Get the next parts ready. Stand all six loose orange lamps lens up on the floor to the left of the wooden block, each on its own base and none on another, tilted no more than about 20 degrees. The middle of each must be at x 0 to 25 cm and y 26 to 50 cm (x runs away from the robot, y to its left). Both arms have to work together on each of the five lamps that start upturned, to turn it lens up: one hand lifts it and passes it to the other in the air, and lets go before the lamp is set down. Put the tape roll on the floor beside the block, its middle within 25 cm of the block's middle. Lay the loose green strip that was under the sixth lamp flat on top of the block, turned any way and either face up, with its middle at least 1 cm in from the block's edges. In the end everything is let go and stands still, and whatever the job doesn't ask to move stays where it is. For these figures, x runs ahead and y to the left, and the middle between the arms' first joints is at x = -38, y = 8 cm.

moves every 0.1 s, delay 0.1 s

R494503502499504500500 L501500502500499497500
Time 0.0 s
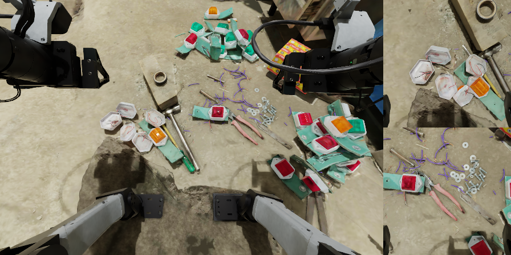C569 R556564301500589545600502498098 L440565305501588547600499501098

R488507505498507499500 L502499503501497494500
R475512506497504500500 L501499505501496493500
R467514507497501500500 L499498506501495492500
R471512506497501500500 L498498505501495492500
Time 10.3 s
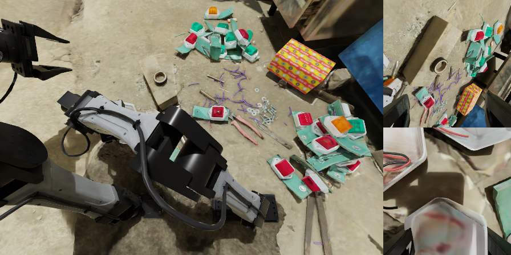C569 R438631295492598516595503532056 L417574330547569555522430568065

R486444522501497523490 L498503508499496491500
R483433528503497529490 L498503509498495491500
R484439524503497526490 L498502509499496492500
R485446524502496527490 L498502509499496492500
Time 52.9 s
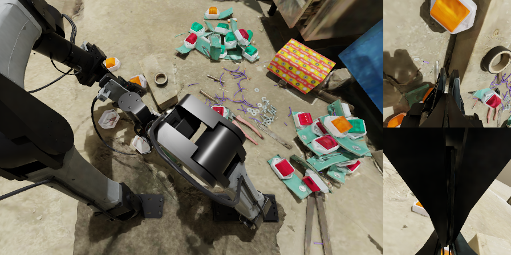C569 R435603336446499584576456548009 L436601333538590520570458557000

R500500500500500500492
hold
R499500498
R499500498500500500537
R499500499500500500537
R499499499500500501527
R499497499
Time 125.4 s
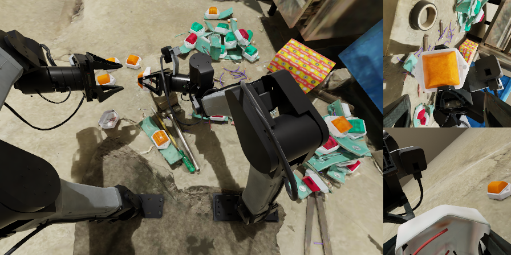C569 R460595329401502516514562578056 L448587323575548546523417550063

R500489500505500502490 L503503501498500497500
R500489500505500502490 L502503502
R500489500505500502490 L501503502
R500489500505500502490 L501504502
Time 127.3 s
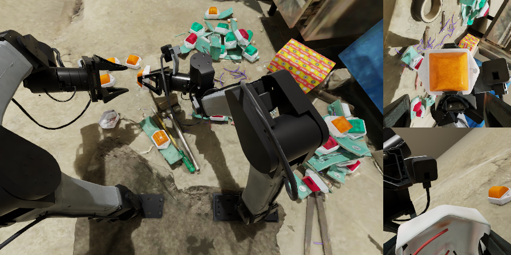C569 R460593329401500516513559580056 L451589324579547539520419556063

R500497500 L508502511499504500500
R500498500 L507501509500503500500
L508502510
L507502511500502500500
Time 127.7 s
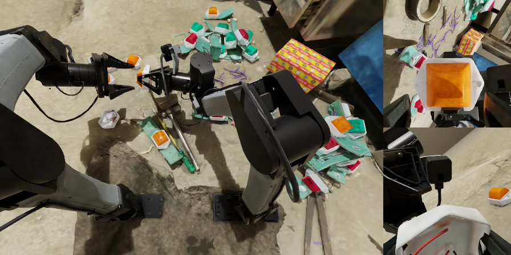C569 R460593329401499516513558580056 L454591327581547535522420556063

L505501508500502501500
L505501506
L505501503
L505501502500501501500
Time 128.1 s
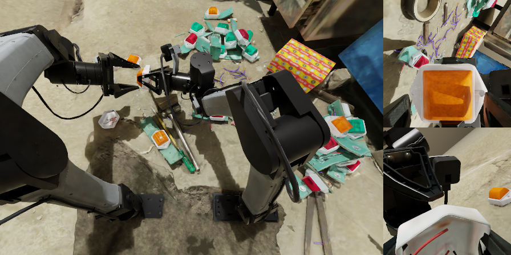C569 R460593329401499516513558580056 L458592329582547532523421557063

L504501500
L504501499
L503502499
L502501499
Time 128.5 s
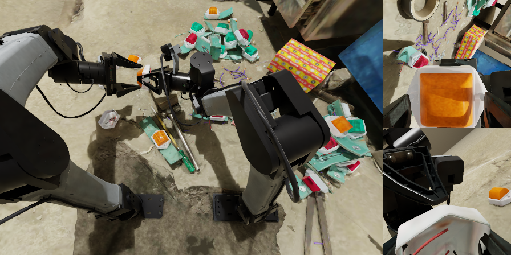C569 R460592329401499516513558580056 L459593329583547531523421557063

L500499499
L500498499
L500498499
L500498498
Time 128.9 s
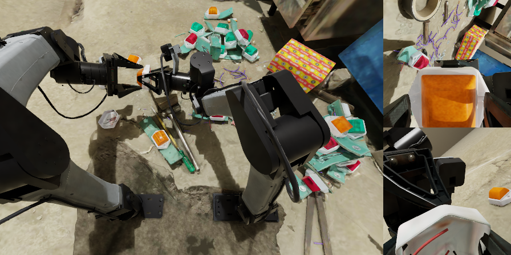C569 R460592329401499516513558580056 L460594329583547531523421557063

L500498498
L500497498
L500497499
L499497499
L500497499
L500497499
L500497499
L499497499
L499497499
L500497499
L500497499
L499497499
L500497499
L500497499
L499497499
L500497499
L500497499
L500497499
L500497499
L501497498
L503498498
L503498498
L502498499
L500497500501500501460
L500498499501500501460
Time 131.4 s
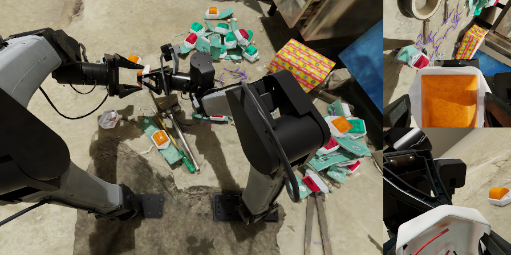C569 R460593329401499516513559580056 L460594329583547531523421557055

L500499498500501501460
L500499497500501501460
L500499497500501501460
L500499497500501501460
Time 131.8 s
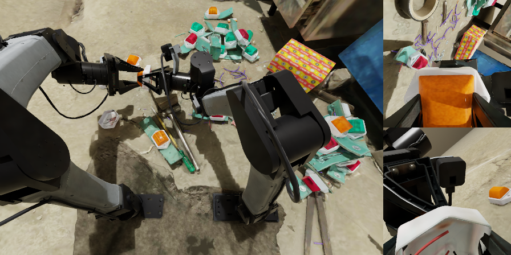C569 R460593329401500516513559580056 L460593329583546531523421557042

R500499500501500500525 L500499497
R499499500501500500525 L500499497
R500499500501500500522 L500499498
R500500500
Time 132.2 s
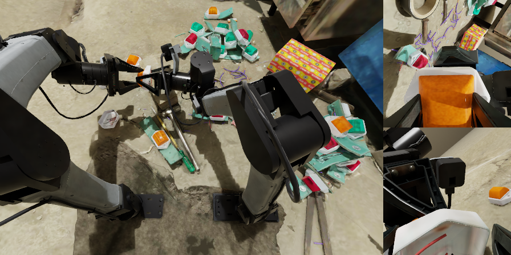C569 R460592329401499516513559580079 L460593329583546531523421557042

R500500499
L499499501
R506499495501498501500 L492504501501501505490
R512498491502495501500 L485509500501502509490
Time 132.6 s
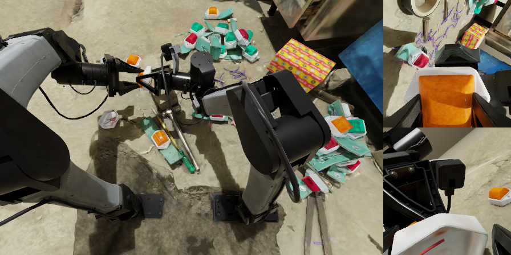C569 R460592329401499516513558580079 L461594328583546530523421557042

R521501491499497500500 L478512505503502514490
R529507491496498499500 L474516510504502518490
R531511494492500498500 L470522515505502522490
R527512496490500498500 L468524518505502525490
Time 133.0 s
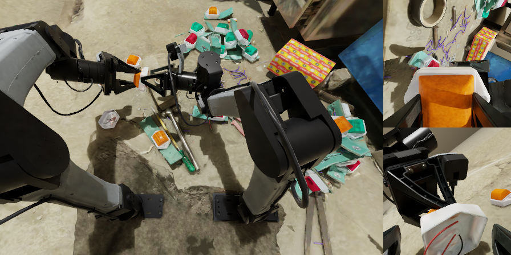C569 R465590328401498514511556582079 L457595329578556530536422552042

R520512496488500498500 L466526521506502527490
R516512496487500497500 L465526523507503527490
R513513496485500497500 L465528525507503528490
R513513497484500497500 L466529527507503528490
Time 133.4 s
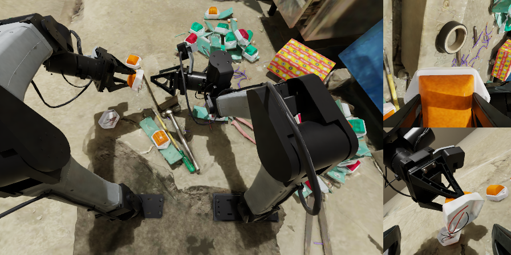C569 R471590328401499516512559580079 L449600333564571531555430546042

R511514498483500497500 L465529529507503529490
R510515498482500497500 L465528531507503530490
R509515498482501497500 L465528534508503531490
R508513499482501497500 L464527535508503532490
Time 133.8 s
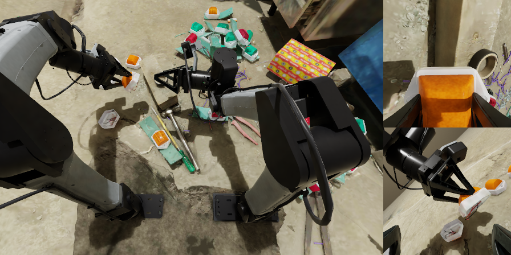C569 R474590328401501516513565575079 L442606338548582532570443542042

R507511499483501497500 L465527536508503532490
R507511500483500497500 L465526537508503532490
R506509501483500497495 L468526538508503532490
R506507502483500498495 L470525539509503532490
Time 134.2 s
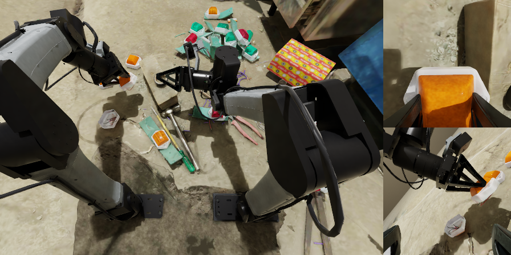C569 R476591328402505517515573567079 L435614344526590534586462535042

R505505501484501498500 L472525539509502532490
R505505500484501498500 L474526538509502531490
R504505501484501498500 L482531531506501525490
R505504502484501498500 L489534526505501518490
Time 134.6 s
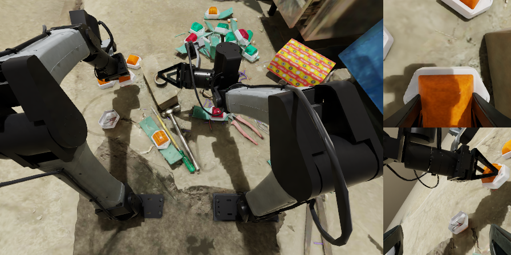C569 R477591329402508517517580558075 L430621354501592540596488526041

R505504502484501498500 L492533516503500512490
R505504501484501498500 L492532508501499507490
R505504501484501498500 L491525505501498505490
R505504501485501498500 L492519505501498504490
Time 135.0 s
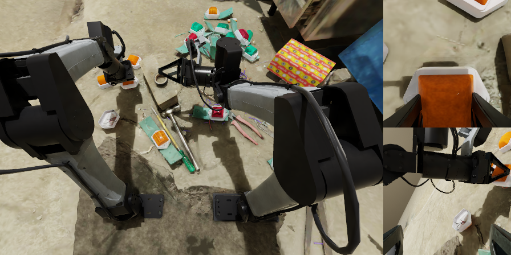C569 R477590330402511517519585549075 L430629356493592539597497524041

R505504501485501498500 L493514506501498503523
R505504500485501499500 L493511506502498503523
R505504500484501499500 L497506500500502503521
R505503500484501499500 L500501495497506503500
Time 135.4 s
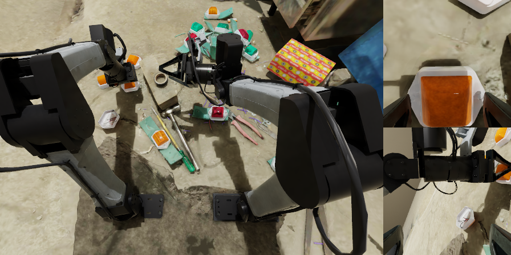C569 R478589331402514517520589542075 L430631356493592539597498524063

R505503500485501498495 L499493483497509502507
R505502499486501498495 L497484473497511501507
R505502499486501499500 L494478465499512501511
R505503499486501499500 L490475462500512501508
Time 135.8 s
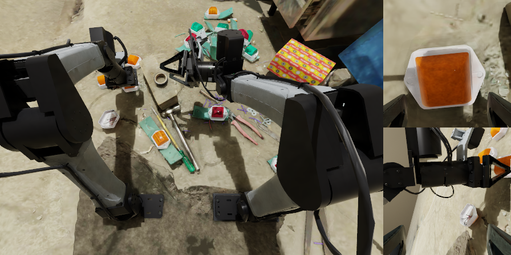C569 R479588331403517517521592532071 L431630350495594535599500514071

R504504499488501499500 L488481467500510501500
R504503499489501499500 L489489466499511501507
R504502499489501499500 L490493463498512501507
R504501499490501499500 L490494462498512501500
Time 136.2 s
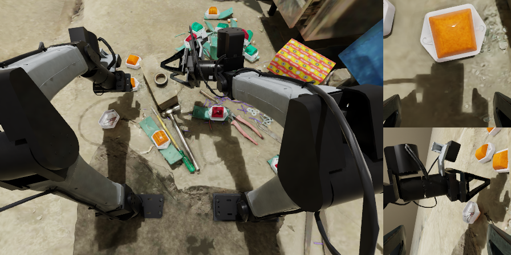C569 R479588331403519517522594524071 L428624338499594533600500503081

R504501499490501499500 L488492461499513502507
R504501499490501499500 L489492462499514502507
R504502500491501499500 L490494463499513502500
R504501500491501499500 L490495463499513502500
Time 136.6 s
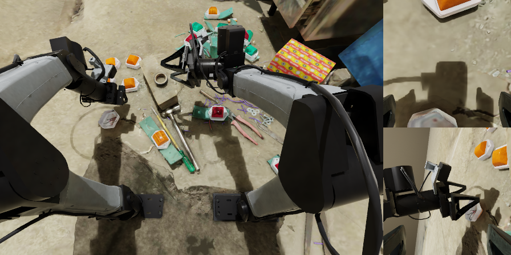C569 R479588331403520516523595519071 L425622325502595530600501491089

R504501500492501499500 L491497466500512502500
R504502500492501500500 L492498469500511502500
R504502499493501500500 L494498479500509502500
R504502500494501500500 L494499484501507502500
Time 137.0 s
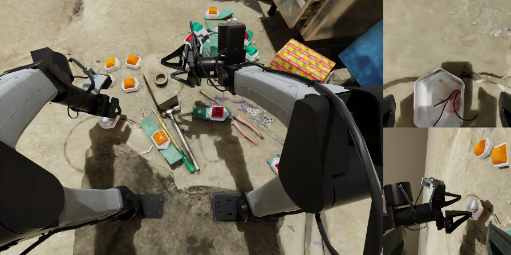C569 R480587332404521516524596516071 L422620314504596528598502480089

R503501500495501500500 L494500486501504501500
R503500500495500500500 L493500486
R503500500496500500500 L493499489502501501500
R503500500496500500500 L494499491
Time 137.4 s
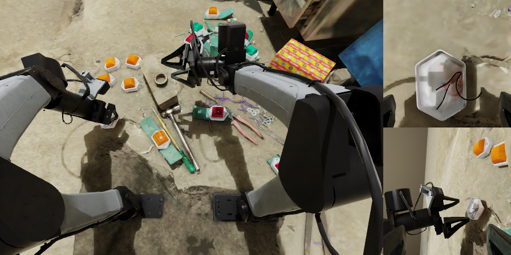C569 R480587332404521516524596514071 L421619310504596528597503475089

R503502499496500500500 L495500492502501501500
R503501499496500500495 L495500493
R503501500496500500495 L494500492502499500500
R503500500496500500500 L495500494
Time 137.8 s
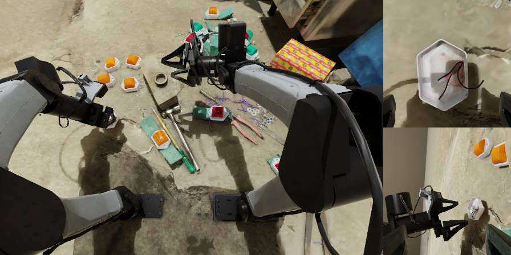C569 R480586332404521516524596514067 L420619307504596528596504473089

R503501500496500500500 L496501496
R503502499496500500500 L498501499
R503503498496500500500 L498501500
R503503499496500500500 L498501500
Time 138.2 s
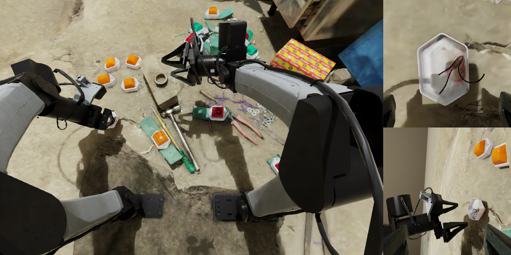C569 R480586332404521516524596514066 L419619306504596529596504473089

R503503499497500500500 L498501500
R503503499496500500500 L498501500
R503503498496500500500 L498501500
R503503498496500500500 L497500501
R502503499496500500500 L497500501
R503503499496500500500 L498500501
R503503498496500500500 L498500501
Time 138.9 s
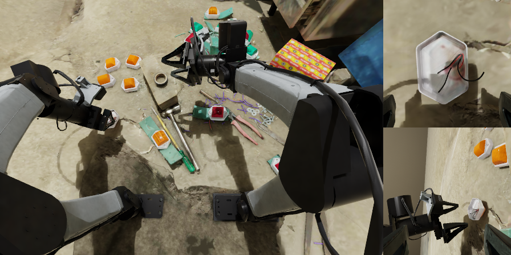C569 R480586332404521516524596514066 L419619305504596528596504474089

R503503499496500500500 L498500502
R502503498496500500500 L498499502
R503503499496500500500 L498499502
R502503498496500500500 L498499502
R502503498496500500500 L498499502
R503503499496500500500 L498499502
R503503499496500500500 L498499502
R503503499496500500500 L498500502
R502503498496500500500 L499500502
R502503498497500500500
R502502498497500500500
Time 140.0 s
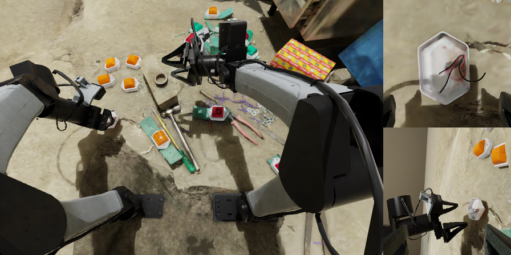C569 R480586332404521516524596514066 L419619305504596529597504474089

R502502498
R502502498
R502502499
R502504497494500499500 L496501509504499502500
R503505496491501499500 L492501518508499503500
R502504496489501499500 L493510518507499502500
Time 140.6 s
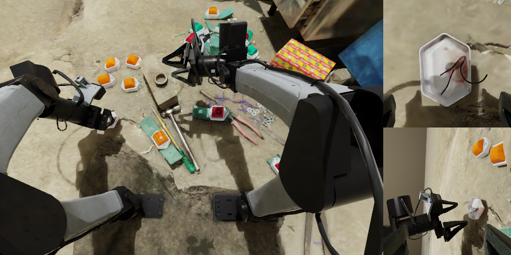C569 R481587332404522516524596511066 L418619306503595531597505474089

R503502497489501499500 L495519516505499501500
R503501497489501499500 L498527511
R504500498489502499500 L500531508499499498500
R503501497488502499500 L501527508
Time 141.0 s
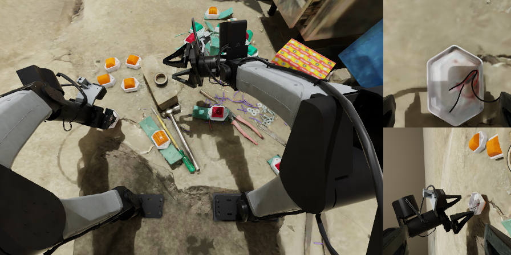C569 R481587331404524515525597503066 L417624309501593535597508476089

R503500497488502499500 L500523509
R503500497488502498500 L502521507499500499500
R504500498488502498500 L504522505497501498500
R504500498488502498500 L505519503497501498500
